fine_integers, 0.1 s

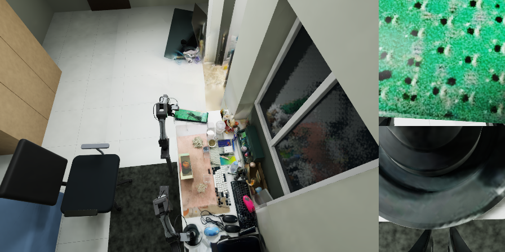R 146 -518 7, 33 3 -94, 7 -100 -1, 16. L 92 625 8, 51 -8 -86, -11 -99 3, 80. Camera 208 -498 1750, 2 48 -88, 100 -4 0
14577,-51809,738,-30760,-1072,-5195,1599,9219,62539,784,29686,-1434,8131,8045

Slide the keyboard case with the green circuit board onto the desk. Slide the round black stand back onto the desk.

16321,-51492,1142,-30714,-980,-5363,1622,7417,65584,1862,30190,2145,8041,9806
